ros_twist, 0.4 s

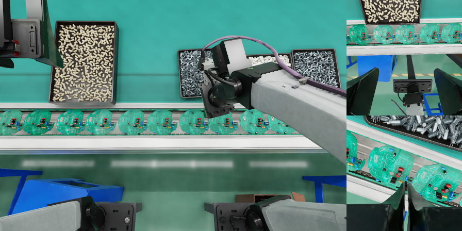R 288 -98 51, 32 23 -92, 31 -94 -13, 4. L 272 250 308, 46 -2 -89, -1 -100 1, 87. Camera 55 6 558, 41 0 -91, 0 -100 0

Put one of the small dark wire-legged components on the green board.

right_twist: {linear: {x: -0.002, y: -0.001, z: -0.025}, angular: {x: -0.03, y: 0.03, z: 0.00}}
right_gripper: {position: 0.001}
left_twist: {linear: {x: 0.000, y: 0.000, z: 0.000}, angular: {x: 0.00, y: 0.00, z: 0.00}}
left_gripper: {position: 0.087}
